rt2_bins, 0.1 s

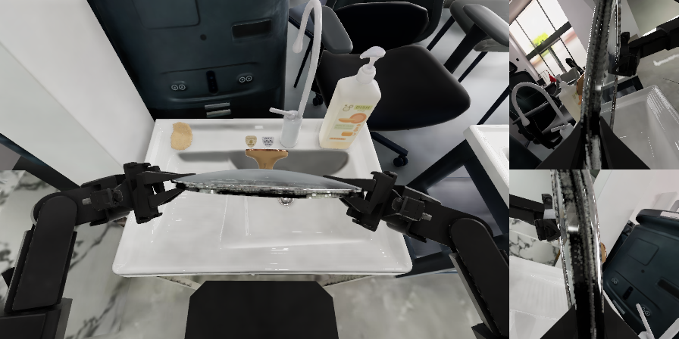R 403 -103 213, 33 93 16, 80 -37 47, 10. L 401 140 221, 18 -97 17, -84 -24 -49, 13. Base. Camera 217 26 568, 51 0 -86, 0 -100 0

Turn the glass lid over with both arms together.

0 127 129 129 128 114 128 255 128 128 129 128 114 128 255 128 128 128
